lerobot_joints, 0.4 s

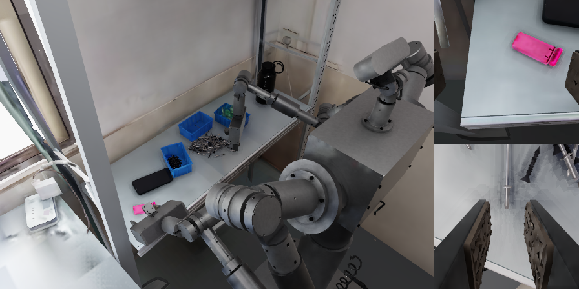R joints 147 -114 -86 -66 5 112 -2, 461 -65 37, 1 1 -100, 55 -83 0, 21. L joints 117 122 -81 -137 11 56 -3, 367 449 120, 78 1 -62, 2 -100 0, 78. Camera -216 677 977, 54 -50 -68, -68 -73 0
{"right_j1.pos": 147.4, "right_j2.pos": -114.1, "right_j3.pos": -85.7, "right_j4.pos": -65.8, "right_j5.pos": 5.0, "right_j6.pos": 112.3, "right_j7.pos": -2.1, "right_grip.pos": 27, "left_j1.pos": 117.4, "left_j2.pos": 121.8, "left_j3.pos": -81.5, "left_j4.pos": -136.7, "left_j5.pos": 11.2, "left_j6.pos": 56.0, "left_j7.pos": -3.4, "left_grip.pos": 100}

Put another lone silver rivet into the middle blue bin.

{"right_j1.pos": 147.0, "right_j2.pos": -114.2, "right_j3.pos": -85.7, "right_j4.pos": -65.5, "right_j5.pos": 5.0, "right_j6.pos": 111.6, "right_j7.pos": -2.2, "right_grip.pos": 25, "left_j1.pos": 117.4, "left_j2.pos": 121.8, "left_j3.pos": -81.5, "left_j4.pos": -136.7, "left_j5.pos": 11.2, "left_j6.pos": 56.0, "left_j7.pos": -3.4, "left_grip.pos": 100}
